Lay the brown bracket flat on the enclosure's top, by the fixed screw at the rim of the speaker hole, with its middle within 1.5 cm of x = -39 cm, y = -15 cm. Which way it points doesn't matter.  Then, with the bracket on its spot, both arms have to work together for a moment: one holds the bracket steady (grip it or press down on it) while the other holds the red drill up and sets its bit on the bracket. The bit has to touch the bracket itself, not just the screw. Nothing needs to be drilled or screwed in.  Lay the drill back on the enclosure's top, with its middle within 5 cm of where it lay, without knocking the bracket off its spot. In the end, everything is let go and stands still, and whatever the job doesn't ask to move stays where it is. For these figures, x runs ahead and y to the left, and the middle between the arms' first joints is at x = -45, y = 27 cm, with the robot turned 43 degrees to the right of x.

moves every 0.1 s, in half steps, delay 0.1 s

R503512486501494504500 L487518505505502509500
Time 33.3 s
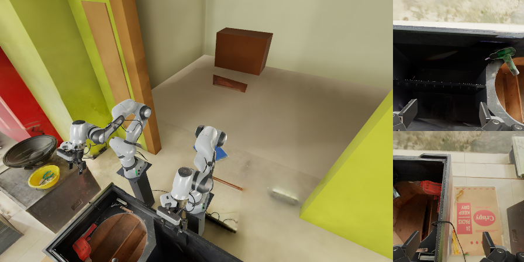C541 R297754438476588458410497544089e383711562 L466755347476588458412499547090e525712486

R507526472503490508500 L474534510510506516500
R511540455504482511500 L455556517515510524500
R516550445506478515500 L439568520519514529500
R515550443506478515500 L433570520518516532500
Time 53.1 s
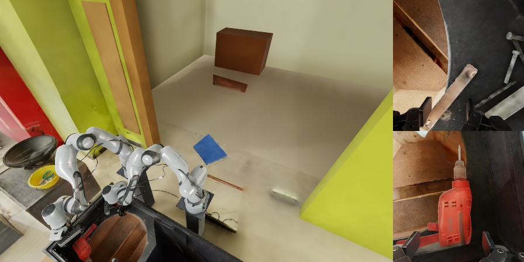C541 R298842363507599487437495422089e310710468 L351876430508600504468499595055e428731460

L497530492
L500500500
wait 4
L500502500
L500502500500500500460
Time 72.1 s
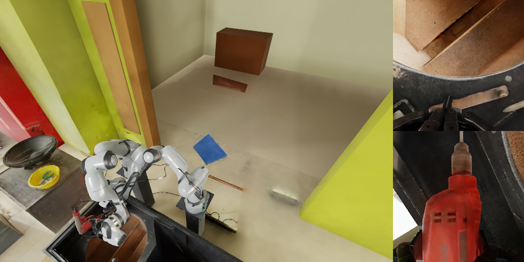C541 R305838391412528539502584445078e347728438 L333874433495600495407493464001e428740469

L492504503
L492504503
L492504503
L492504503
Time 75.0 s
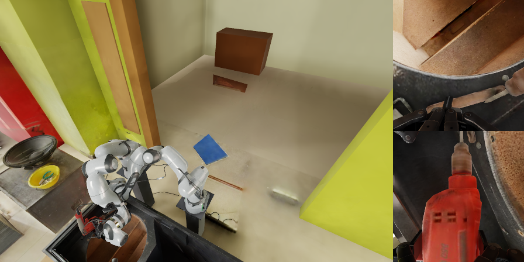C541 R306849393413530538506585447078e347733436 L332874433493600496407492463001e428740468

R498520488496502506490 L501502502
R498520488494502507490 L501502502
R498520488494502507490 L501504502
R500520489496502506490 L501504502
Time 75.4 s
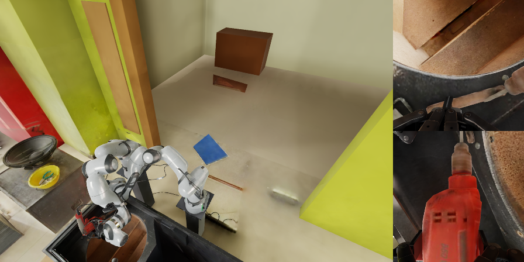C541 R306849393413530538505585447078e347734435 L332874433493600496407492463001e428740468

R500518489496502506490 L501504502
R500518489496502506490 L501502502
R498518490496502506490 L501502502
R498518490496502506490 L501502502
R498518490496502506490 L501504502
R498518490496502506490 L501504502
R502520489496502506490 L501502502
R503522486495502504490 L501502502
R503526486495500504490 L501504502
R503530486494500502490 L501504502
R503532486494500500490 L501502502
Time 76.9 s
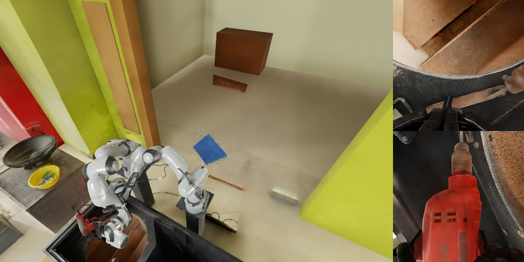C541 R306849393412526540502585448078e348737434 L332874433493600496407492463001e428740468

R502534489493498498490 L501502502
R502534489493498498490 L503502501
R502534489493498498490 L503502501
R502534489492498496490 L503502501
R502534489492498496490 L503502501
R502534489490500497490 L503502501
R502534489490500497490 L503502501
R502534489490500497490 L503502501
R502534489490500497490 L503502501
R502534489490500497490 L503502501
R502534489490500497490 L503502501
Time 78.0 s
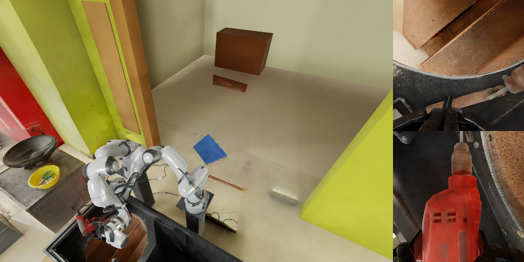C541 R306850392412526540502586448078e348737434 L332874433493600496407492463001e428740468

R502532489490500497490 L503502501
R505530490490500497490 L503502501
R505528492490502495490 L503502501
R506526493490502495490 L503502501
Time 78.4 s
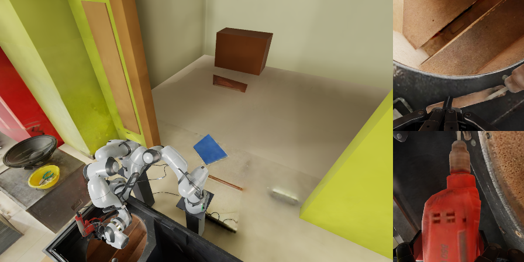C541 R305851392411525539502586449078e348738434 L332874433493600496407492463001e428740468

R507524495490502495490 L503502501
R507524495490502495490 L503502501
R507500495490502495490 L503502501
R507476495490502495490 L503502501
R507452495490502495490 L503502501
R507432495492502495490 L503502501
R507430491485512488490 L503502501
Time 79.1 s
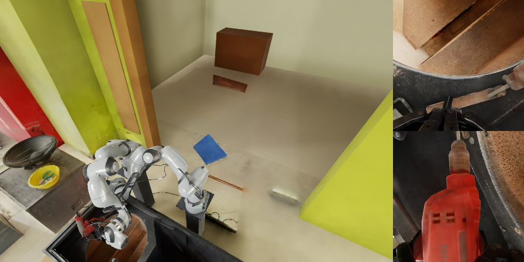C541 R306850390411526538502584446078e348738434 L332874433493600496407492463001e428740468

R507430491483522483490 L503502501
R504432494484532478490 L503502501
R504434494484538474490 L503502501
R504434492484538474490 L503502501
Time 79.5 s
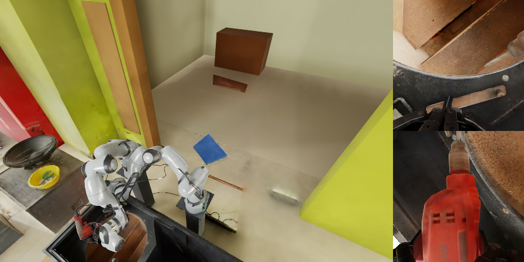C541 R307848384418539541503575434078e346734435 L332874433493600496407492463001e428740468

R505432492485538476490 L503502501
R509432490485536476490 L503502501
R514432491484534474490 L503502501
R517434489482534475490 L503502501
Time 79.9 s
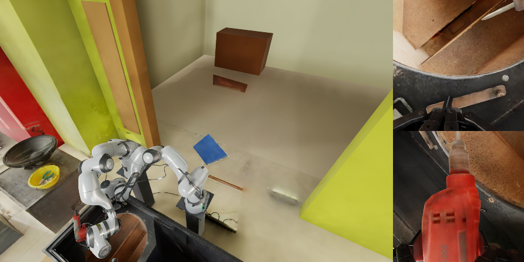C541 R307847378432556548497563422078e340733437 L332874433493600496407492463001e428740468

R517434489480534475490 L503502501
R517436487480532475490 L503502501
R517436487478530474490 L503502501
R519440489478530474490 L503502501
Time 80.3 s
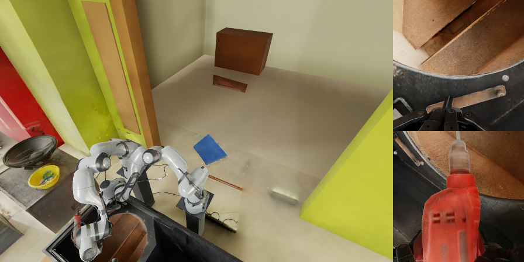C541 R308845372447570548488550414078e336731438 L332874433493600496407492463001e428740468

R519440489475530473490 L503502501
R518442491473528474490 L503502501
R518444491473526474490 L503502501
R516448498472526476490 L504490500
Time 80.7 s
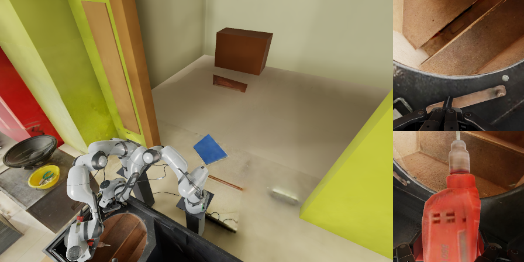C541 R309845365463583542477536409078e331729441 L332874433493600496407492463001e428740468

R518452504472524476490 L506478500
R519456510470524477490 L514460493
R518458515469522475490 L525444487
R515462518468522476490 L540432477
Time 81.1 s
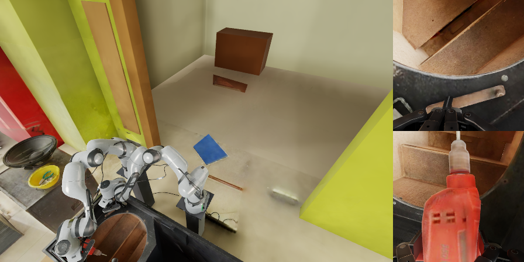C541 R309847360478593530466521408078e325725445 L332873433493600496407492463001e428740468

R514464520466522476490e486416571 L557426470
R511468524466522476490e488418571 L573430467501502497540
R509472524465522479490 L584436467500502496540
R504476528463522480490 L580446473500502496540
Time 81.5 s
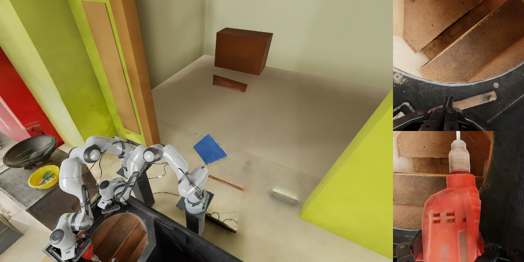C541 R309850357492599513454508411078e320721450 L334867428492600496407491463007e430735467

R500482530461522480490 L573454479501502497540e537428491
R495488534461520480490 L558464489501502497540e531442493
R493492534461520480490 L546470498501504497540
R489488528471514485490 L536476504501504497539
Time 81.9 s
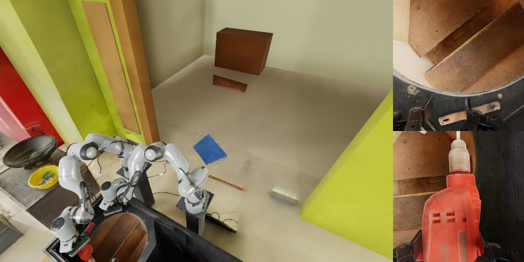C541 R307856357502600493444495418078e315718455 L340863424492600496408491462058e432729466

R487480517482508492490 L530478506501504497526
R489474504490502495490 L528480507499504498514
R492468490492498496490 L528480507
R494466483490496497490 L528478507
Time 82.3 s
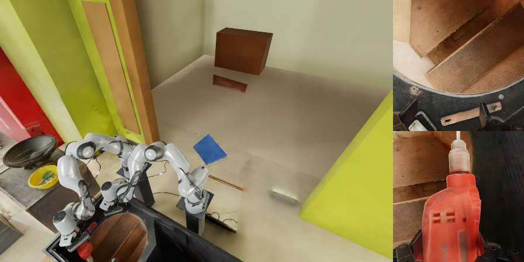C541 R303861361506599486438492422078e310719458 L341863424492600496408492463090e433728466

R493468481491496499490 L528478507
R489470481491496499490 L527478505
R487470481493496498490 L527478505
R484472480493494498490 L527478505
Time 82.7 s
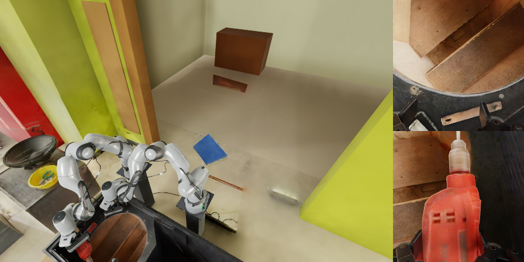C541 R303862361506599485437492422078e309720457 L341863424492600496408491463090e433728466

R489466481491494499490 L527478505
R492462484493494498490 L527478505
R495458487493492498490 L527480503
R498456488494492500490 L521482499
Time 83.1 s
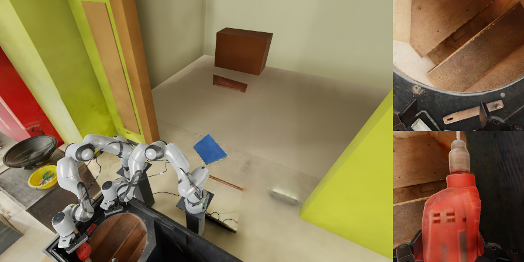C541 R301864360506599485436492423078e309722456 L342862425492600496407491463090e434727466

R498456490494492500490 L515488494
R499456492494492500490 L508494493
R499456492494492500490 L505498492
R499456492494492500490 L504500492
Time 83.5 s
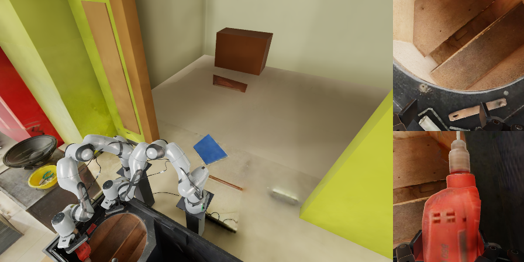C541 R301864360506599485436492423078e308722456 L344860426493600497407492464090e435724466

R499456492494492500490 L502498493
R499456492494492500490 L502498493
R502458493494492500490 L501498491
R501462497496494500490 L501498491
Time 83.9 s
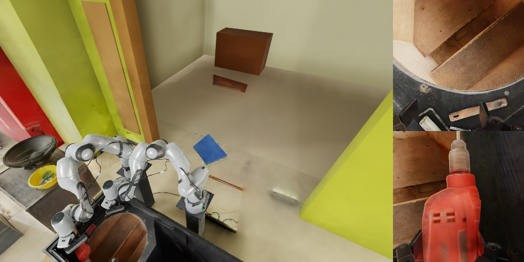C541 R300863358506598484437491423078e309722456 L344861426493600497407492464090e435724466

R503472503 L501498491
R505484509 L501498491
R507490512 L501498491
R507492514 L502498493
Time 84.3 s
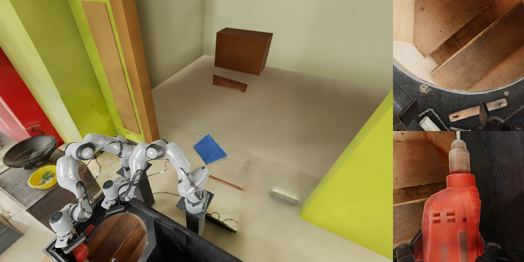C541 R300860357506598482438489422078e309721457 L344860425493600497407492464090e435724466

R507492514 L500500496
R507492514
R507492514
R507492514
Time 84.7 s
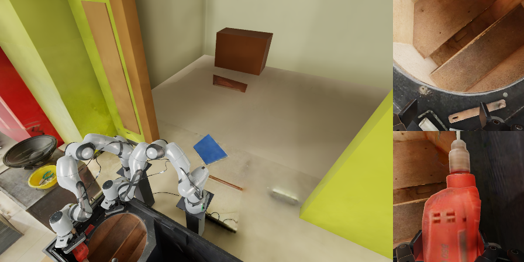C541 R300860357506598482438489422078e309720457 L344860425493600496407492464090e435724466

R505492513
R504492511
R503494508
R501496504
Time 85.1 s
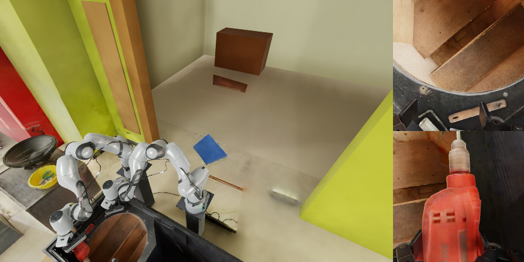C541 R301859358507598482439490421078e309720458 L344860425493600496407492464090e435724466

R501496502
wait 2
R499502503
R497508503
R497510503
R495514504
R494518502
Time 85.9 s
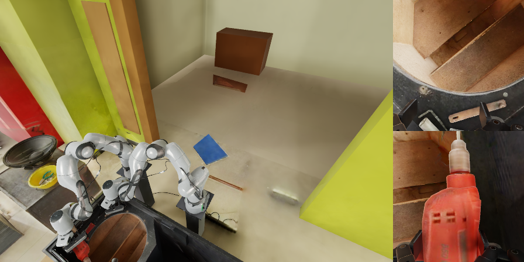C541 R301859359507598483439490421078e309720458 L344860425493600496407492464090e435724466

R494520500
R491524499
R491528499
R492528496
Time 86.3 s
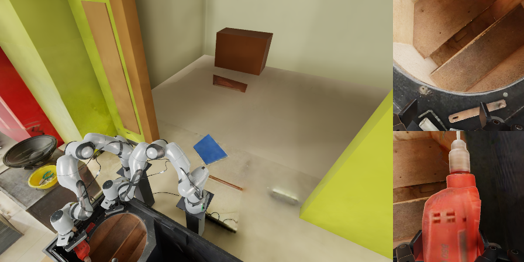C541 R300860360507598483439491421078e309720458 L344860425493600496407492464090e435724466

R493530494
R493532494
R493530492
R493532492
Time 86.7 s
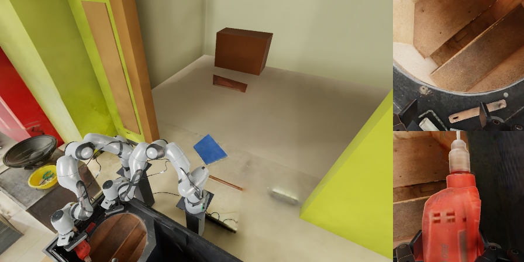C541 R300862361508598483439491421078e308720458 L344860425493600496407492464090e435724466

R494534489
R496534489
R495536487
R494538485
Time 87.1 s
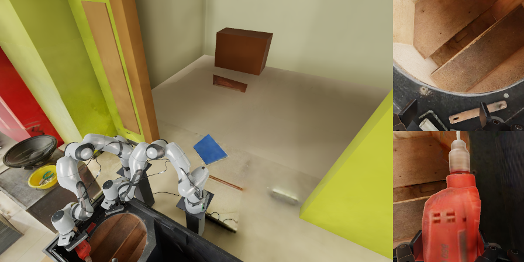C541 R300864362508598483438492422078e308722458 L345860424493600496407492464090e435724466

R494536485
R494538483
R493538481
R494538479498498505490
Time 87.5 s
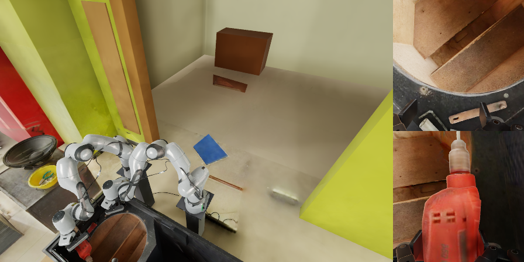C541 R300867362509598483438492422078e307723457 L345860424493600496407492464090e435724466

R494538477498498505490
R494540477498498505490
R494540477498498505490
R492542477495498504490
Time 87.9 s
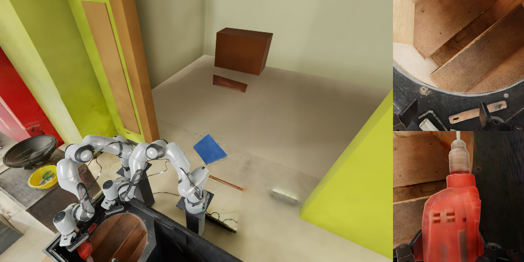C541 R300869363508598483438492422078e307724456 L345860424493600496407492464090e435724466

R500500500500500500490
R500500500
hold
hold
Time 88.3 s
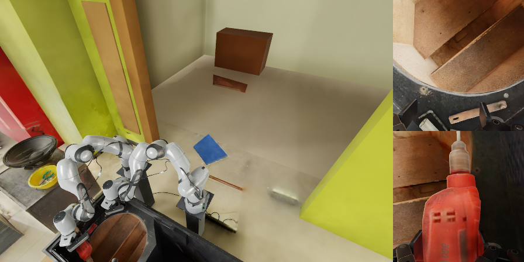C541 R300869362509598483438492422078e307724456 L345860424493600496407492464090e435724466

R501504502501500502514
R501504504501498502511
R501504502501498502511
R501504504503498501509
